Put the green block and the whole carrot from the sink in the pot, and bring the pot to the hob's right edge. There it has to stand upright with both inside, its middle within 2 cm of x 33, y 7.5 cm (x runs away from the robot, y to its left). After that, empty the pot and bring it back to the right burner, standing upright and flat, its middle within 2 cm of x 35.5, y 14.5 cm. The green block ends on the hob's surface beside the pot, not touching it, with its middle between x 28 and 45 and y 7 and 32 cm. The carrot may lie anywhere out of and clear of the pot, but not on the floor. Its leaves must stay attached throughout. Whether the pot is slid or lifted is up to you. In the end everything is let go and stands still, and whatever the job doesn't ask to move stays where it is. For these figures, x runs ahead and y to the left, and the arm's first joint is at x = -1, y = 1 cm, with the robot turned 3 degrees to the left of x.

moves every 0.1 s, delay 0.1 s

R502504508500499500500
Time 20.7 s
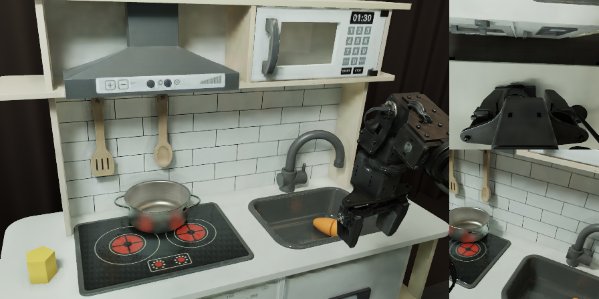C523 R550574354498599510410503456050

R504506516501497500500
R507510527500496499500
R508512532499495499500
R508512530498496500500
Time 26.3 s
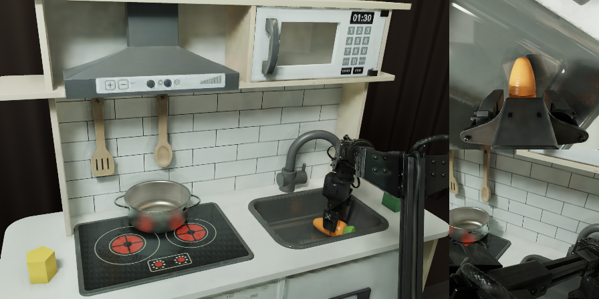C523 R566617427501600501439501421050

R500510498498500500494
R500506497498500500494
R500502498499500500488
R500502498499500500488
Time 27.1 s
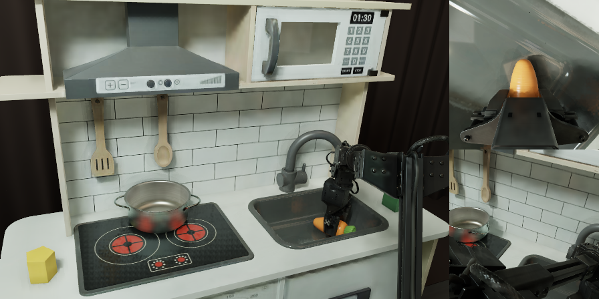C523 R566619427500600500439500421036

R496489499499500500494
R490475500499499500504
R480468497501497501500
R474466496505496502500
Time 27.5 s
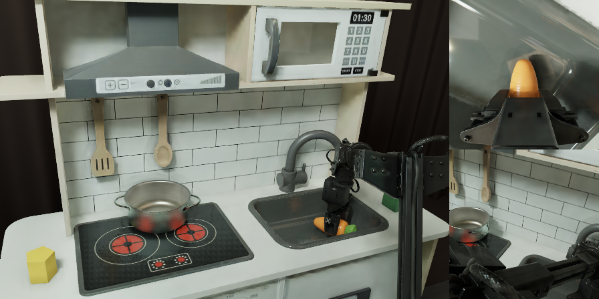C523 R565615426500600497439498421036

R465470493505495502500
R461476491504496502500
R461481492503496502500
R460485491503496502500
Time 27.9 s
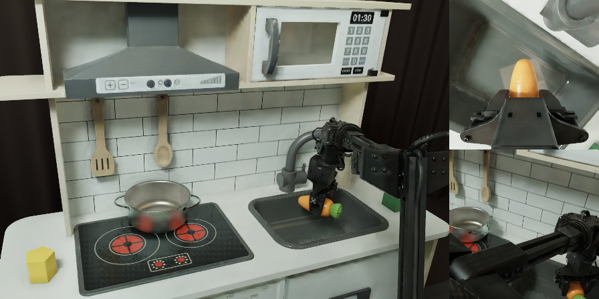C523 R553604426499600507445505417036

R459487490503496502500
R460488489503496502500
R459487490504496502500
R459487491505496502500
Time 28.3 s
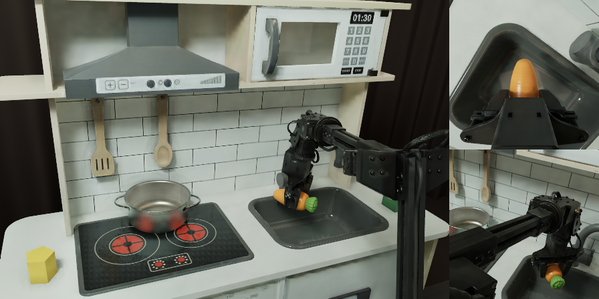C523 R539600423497599511448508415036

R460488491504495502500
R460489490504495502500
R460489490504496502500
R460488490504496501500
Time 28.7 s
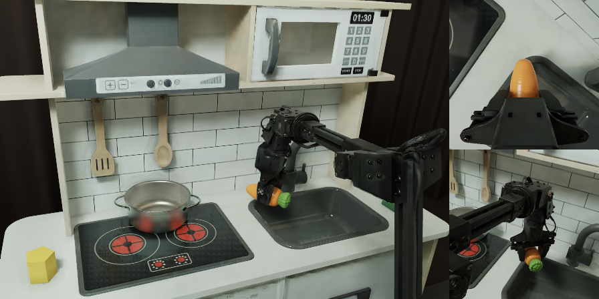C523 R525597420494599515452510413036

R461488490505496501500
R461488491505496501500
R461488490505495501500
R461488490505495501500
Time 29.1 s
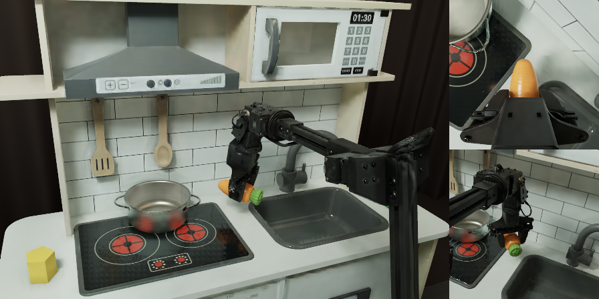C523 R511593417492598520456515411036

R461490490505496501500
R461489490504496501500
R460493490504496501500
R460495490505496501500
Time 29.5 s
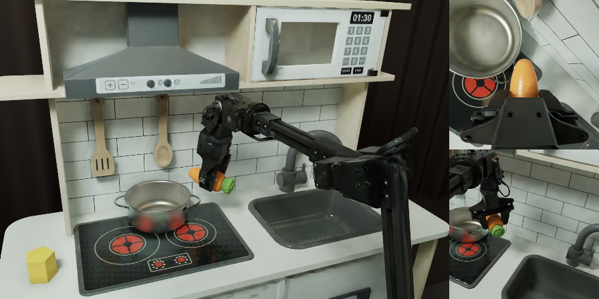C523 R498587415488595529460522411036

R461496489504495501500
R476498492502497501500
R480503495503498501500
R480504497504499501500
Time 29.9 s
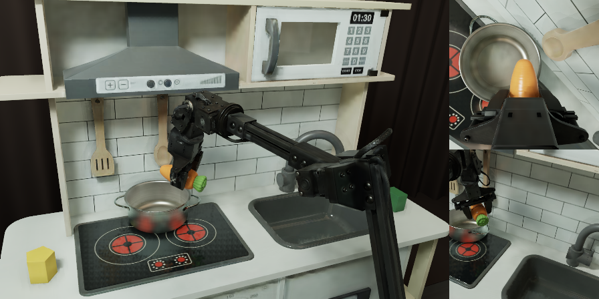C523 R488586413486593534464527411036

R478504497504498502500
R479503495503498502500
R484502496
R489502497
